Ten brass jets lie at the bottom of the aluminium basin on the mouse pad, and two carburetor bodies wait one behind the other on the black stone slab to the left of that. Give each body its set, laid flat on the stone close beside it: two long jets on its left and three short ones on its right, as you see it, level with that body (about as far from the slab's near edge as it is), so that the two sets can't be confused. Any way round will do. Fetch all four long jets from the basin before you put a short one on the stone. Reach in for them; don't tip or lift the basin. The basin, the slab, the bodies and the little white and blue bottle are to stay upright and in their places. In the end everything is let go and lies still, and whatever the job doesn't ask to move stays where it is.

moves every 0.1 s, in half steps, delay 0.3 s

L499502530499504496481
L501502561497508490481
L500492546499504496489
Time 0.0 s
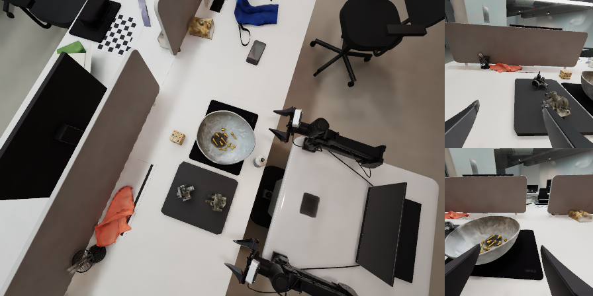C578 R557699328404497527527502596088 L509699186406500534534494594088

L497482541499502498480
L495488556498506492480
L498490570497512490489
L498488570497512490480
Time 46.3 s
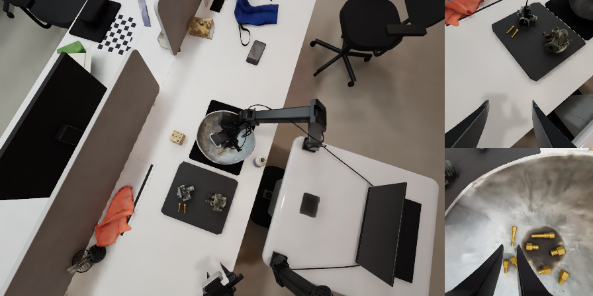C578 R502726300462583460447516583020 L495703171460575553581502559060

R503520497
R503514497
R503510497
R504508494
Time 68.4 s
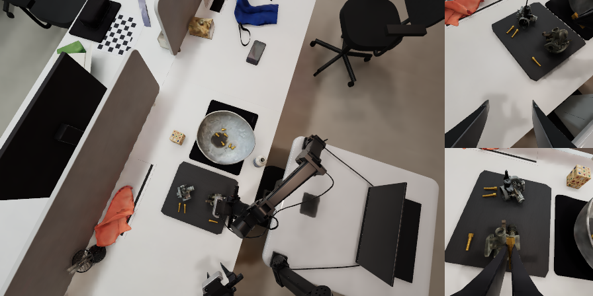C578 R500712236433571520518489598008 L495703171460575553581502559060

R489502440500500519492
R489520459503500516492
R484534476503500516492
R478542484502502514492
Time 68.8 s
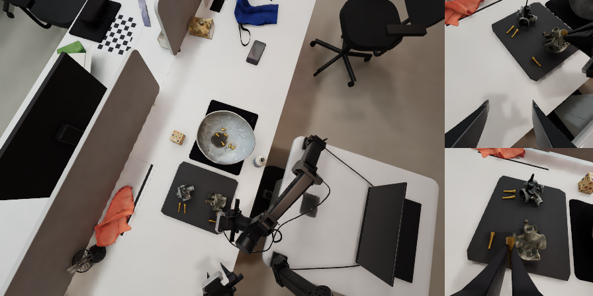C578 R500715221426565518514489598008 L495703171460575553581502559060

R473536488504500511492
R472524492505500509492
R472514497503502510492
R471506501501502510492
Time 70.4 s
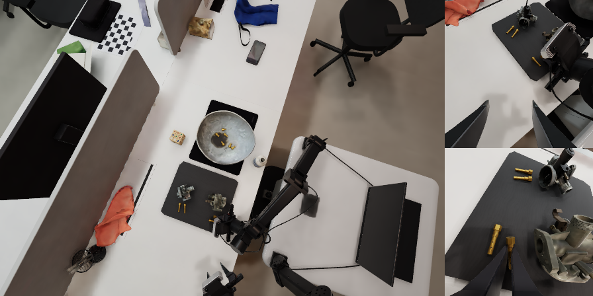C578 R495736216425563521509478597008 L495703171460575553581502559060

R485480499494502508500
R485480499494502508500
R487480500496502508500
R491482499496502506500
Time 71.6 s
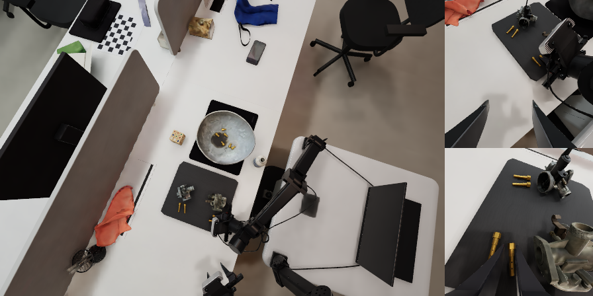C578 R493735216424561521511481598017 L495703171460575553581502559060

R518422498487504513500
R518400496480508517500
R511396515482510510500
R507402535487512500500
R506442563495512491500
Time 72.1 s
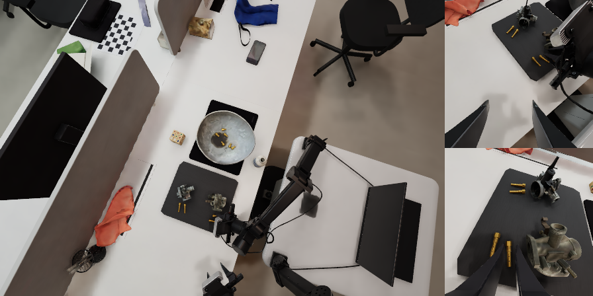C578 R495725216421559520514486598017 L495703171460575553581502559060

R506478576498510486500
R505500572499508485500
R505508568499508484505
R506508570498508482505
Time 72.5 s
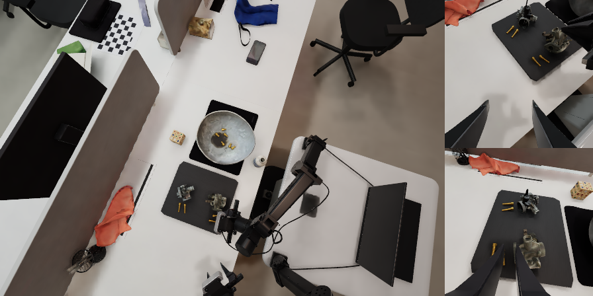C578 R496709222421558521521493598017 L495703171460575553581502559060

R506510570500508479500
R505512572498508482500
R506514572496508482500
R506510570495510485500
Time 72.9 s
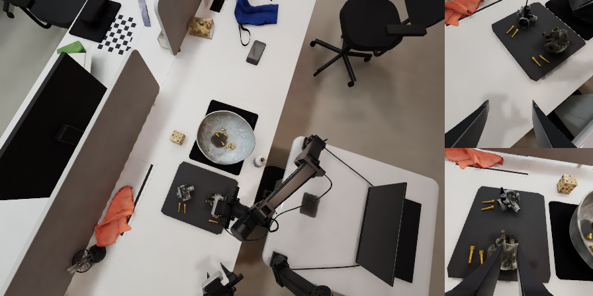C578 R497708237428564526527491596021 L495703171460575553581502559060

R506508570492510488500
R508510569492510490500
R503508566491510492500
R500508565489510493500
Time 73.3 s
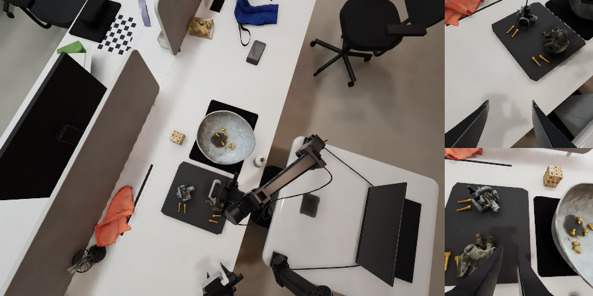C578 R497708253437571531534489593021 L495703171460575553581502559060

R501510569489510493500
R503508566490508495500
R503508566490508495500
R500508565490508495500
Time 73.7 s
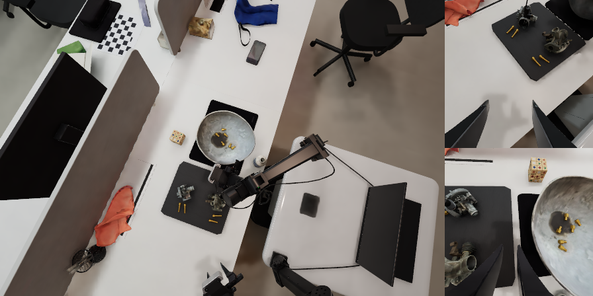C578 R498708266442575533540491591021 L495703171460575553581502559060

R501508567491508492500
R503510566491506492500
R503510566489506493500
R500510565490506495500
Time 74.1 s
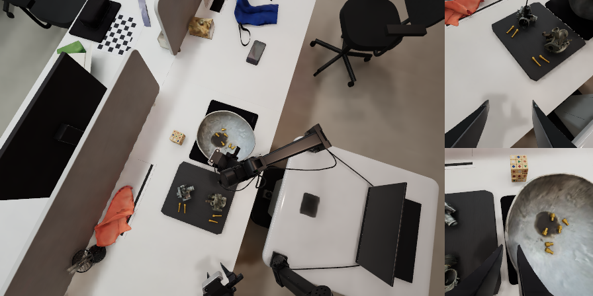C578 R499708281446577533548495588021 L495703171460575553581502559060

R500514565491504497500
R500522565492504494500
R499524561492504494500
R500540551491504497500
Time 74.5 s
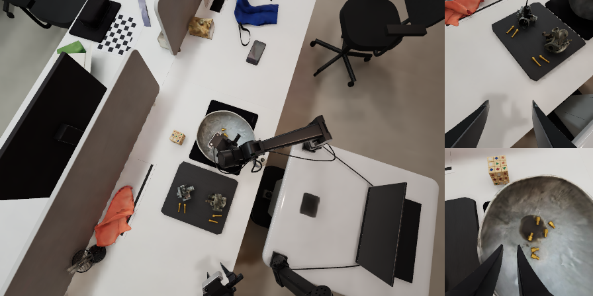C578 R499709295451581533554498584021 L495703171460575553581502559060

R498558540491504497500
R495564535491502497500
R492560526493502498500
R492558515493500498500
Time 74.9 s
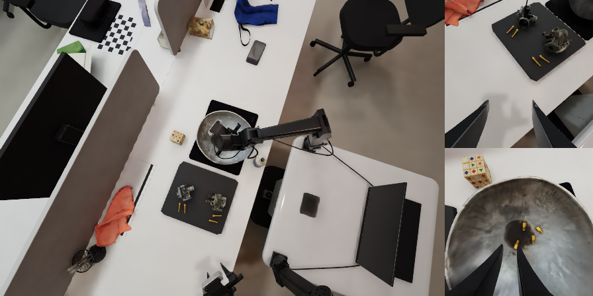C578 R500713308455583533558499581021 L495703171460575553581502559060

R492550507
R494542506
R495534504495498497500
R496530501
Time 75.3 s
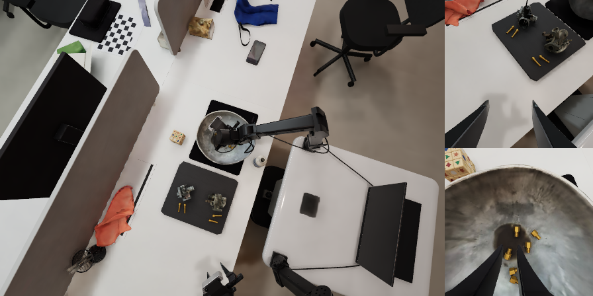C578 R500722315457584532561502579021 L495703171460575553581502559060

R496530499
R496528499
R497528499
R497528499
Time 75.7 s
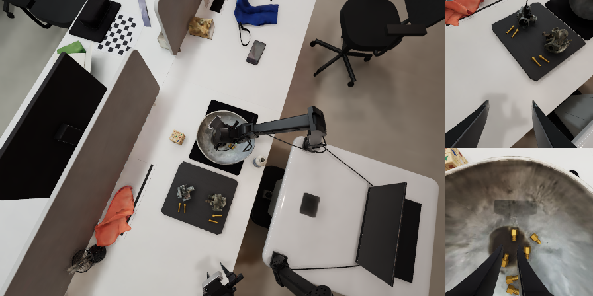C578 R499727317457584531562503578021 L495703171460575553581502559060

R497528499
R499522496
R498516494
R500514494
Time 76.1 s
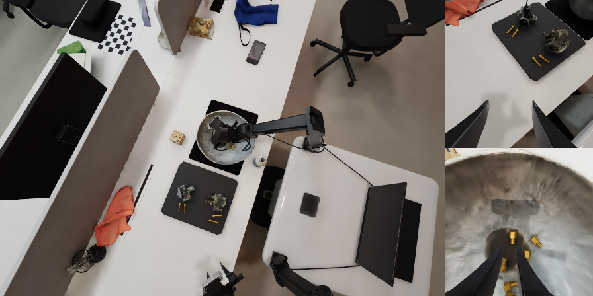C578 R498730318457584531562503578021 L495703171460575553581502559060

R500514494
R500514494
R500514494
R501510496
R501506497
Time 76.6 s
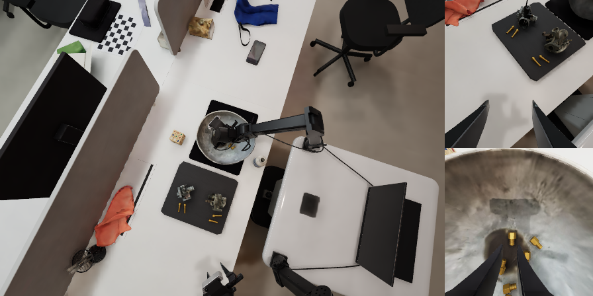C578 R498730318457585531562503579021 L495703171460575553581502559060

hold
hold
hold
hold
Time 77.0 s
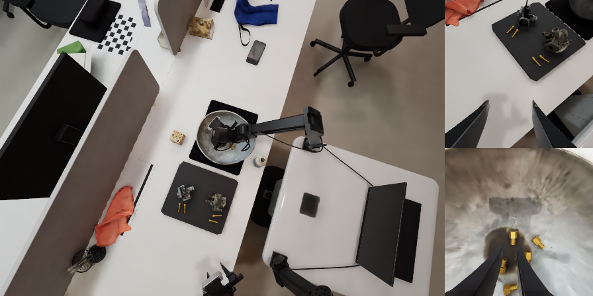C578 R498732318457585530561503579021 L495703171460575553581502559060

R494514506
R490526509
R490524509
R492518507
R491514505
R491512505
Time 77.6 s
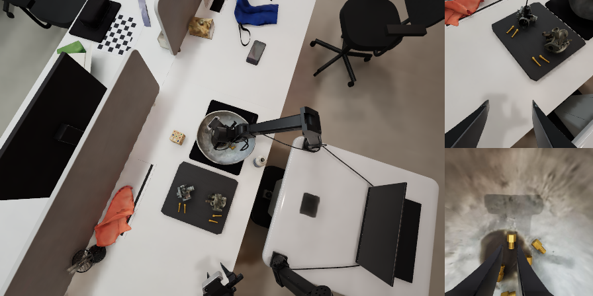C578 R497735319458586530561503579021 L495703171460575553581502559060

R493512504
R491510505
R490508503
R492506502
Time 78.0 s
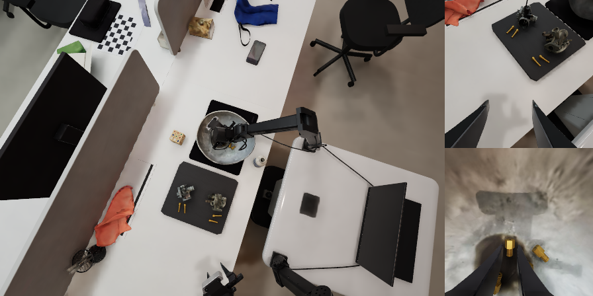C578 R496738320458586530561503579021 L495703171460575553581502559060

R492502502
R494504502
R498504501500500500478
R500504500500500500478
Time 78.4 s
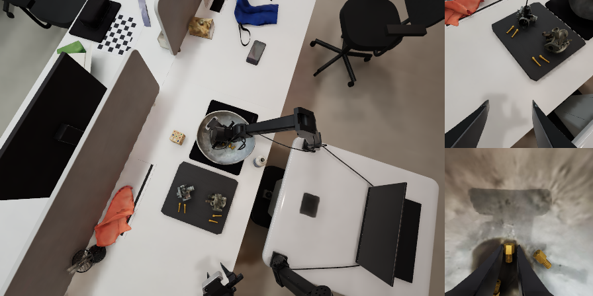C578 R495740320457585530561503579021 L495703171460575553581502559060

R503504501502502499486
R503504501502502499486
R503504501501502497486
R503504501
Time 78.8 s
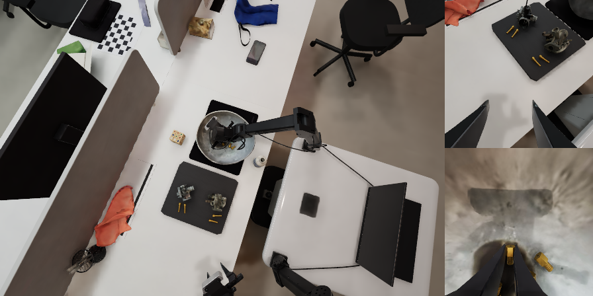C578 R494740320456585529561504579013 L495703171460575553581502559060

R503504501
R504504501
R504504499
R504504499
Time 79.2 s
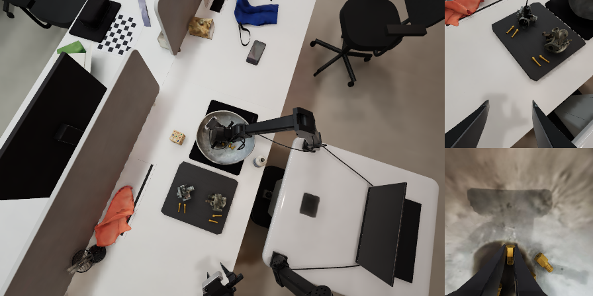C578 R494740321457585530561503579013 L495703171460575553581502559060

R504504501
R502502499
R502502499
R504502499
R502502499
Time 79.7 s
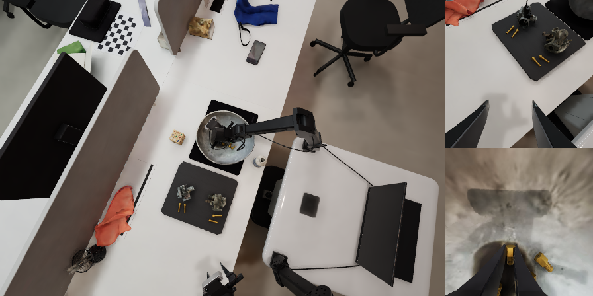C578 R494740321457585531562503579013 L495703171460575553581502559060

R502502499
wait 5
R503478497500498500490
R504454494500496500490
R500418487501486504490
R484382482502478512490
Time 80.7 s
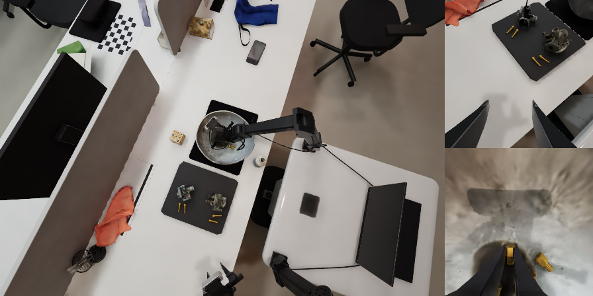C578 R494740321457585531562502579013 L495703171460575553581502559060

R469362474503470516490
R467366469505466515490
R459392450505462515490
R449412433505460515490
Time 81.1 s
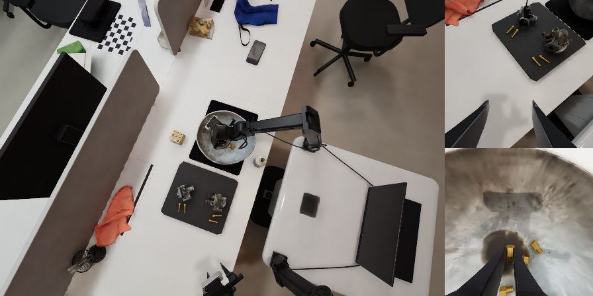C578 R497732319459587527556501583013 L495703171460575553581502559060

R442440424502460514490
R443464428502464514490
R455476447502474512490
R453472446502474514490
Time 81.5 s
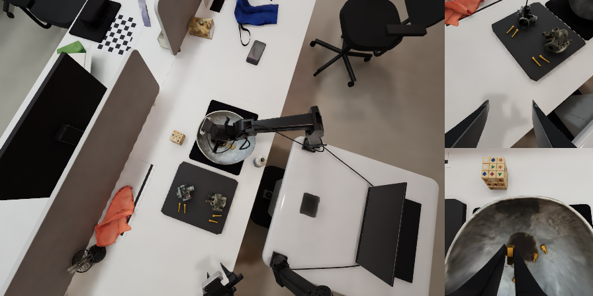C578 R490713309449584517534502594014 L495703171460575553581502559060

R445468440501470516490
R453470446501474516490
R452470444499472517490
R444466438500470519490
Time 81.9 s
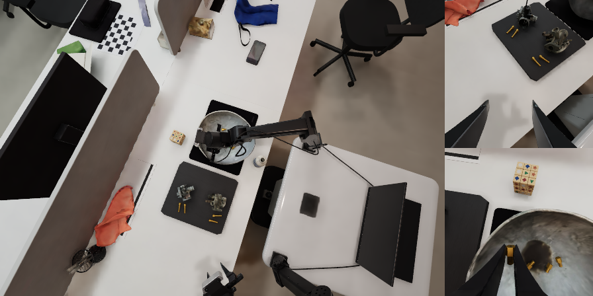C578 R483713298445583508516501599014 L495703171460575553581502559060

R451466447499474517490
R454470441499474515490
R449470439499472517490
R454474443499474515490
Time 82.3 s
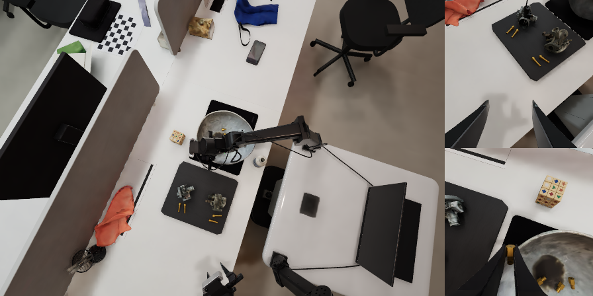C578 R477713290443582499501502600014 L495703171460575553581502559060

R458490442499472515490
R457504445499472515490
R456506449497474516490
R460514456497474518490
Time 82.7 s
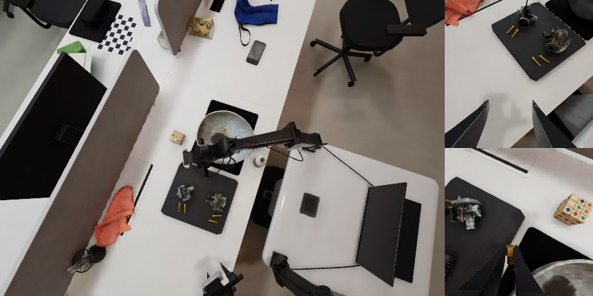C578 R469714278441580488482502598014 L495703171460575553581502559060

R462522466496474520490
R464528472495476518490
R465526476497480516490
R464512480497486518490
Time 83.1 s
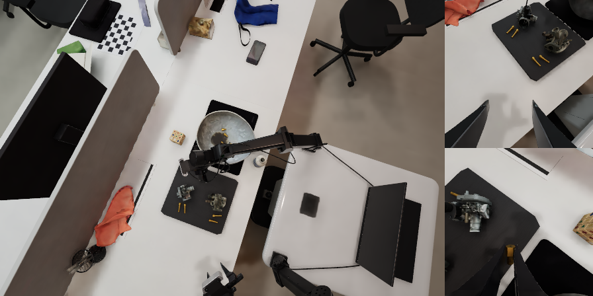C578 R465723271443579479467502594014 L495703171460575553581502559060

R464500480497488518490
R467492483495490516490
R473482488497494516490
R471476488497496516490
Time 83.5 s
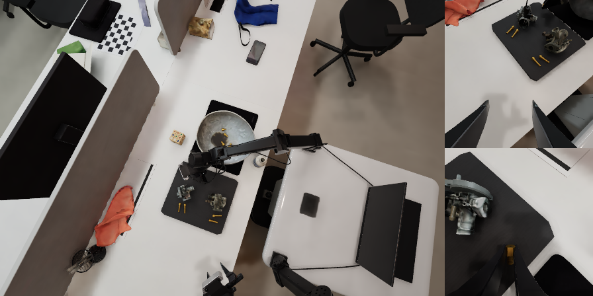C578 R462734268445579472457502590014 L495703171460575553581502559060

R469476489497498516490
R473480488496498514490
R473478488496498514490
R473480488498498513490
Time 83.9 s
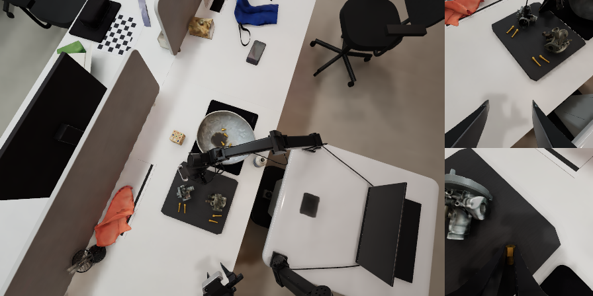C578 R461737267445578470454502589014 L495703171460575553581502559060

R477482488497498511490
R482484489499498511490
R484486490499500509490
R484486490499500509514
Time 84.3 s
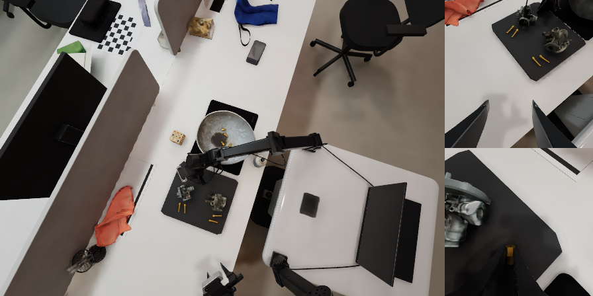C578 R458738266443576469454502589014 L495703171460575553581502559060

R487486492499500509507
R487486494499500509505
R486482496499500509500
R489484497500500506500
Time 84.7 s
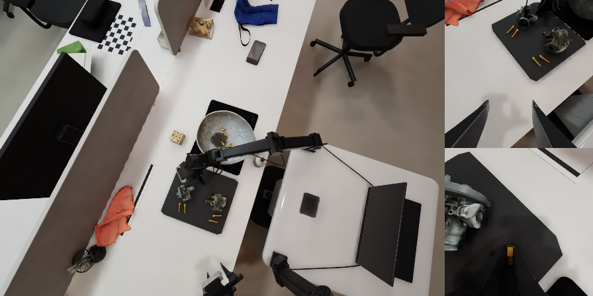C578 R458738265443576469454502589015 L495703171460575553581502559060

R489484497500500506500
R491484499500500506500
R492484496
R492486496
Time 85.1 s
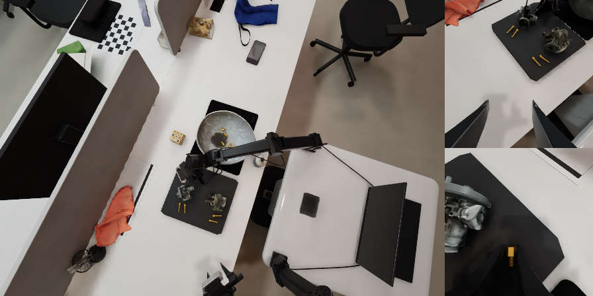C578 R457738265443575468453502588021 L495703171460575553581502559060

R495486497
R495488497
R496490499
R498492501
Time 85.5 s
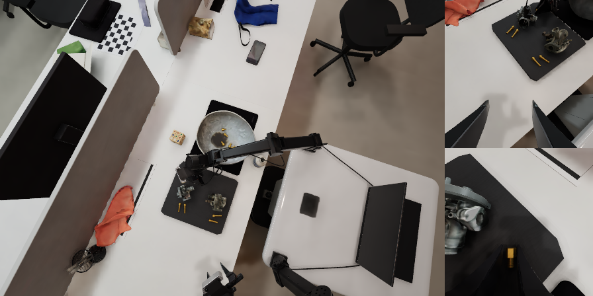C578 R457738265442575469453501588021 L495703171460575553581502559060

R500494500
hold
hold
hold
